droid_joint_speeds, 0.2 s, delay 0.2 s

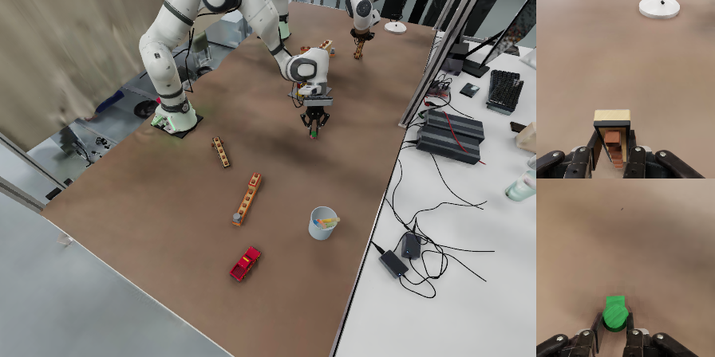R joints 55 45 -29 -102 -14 141 106, 615 -293 27, 24 -43 -87, -88 -48 0, 28. L joints -14 32 -8 -104 47 106 -138, 587 488 124, -2 71 -71, 100 3 0, 31. Camera 850 -1135 850, -29 50 -82, 87 49 -1

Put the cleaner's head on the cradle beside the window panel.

[0.31, -0.28, -0.08, -0.36, -0.19, 0.13, 0.03, 1.00, 0.00, 0.00, 0.00, 0.00, 0.00, 0.00, 0.00, 1.00]
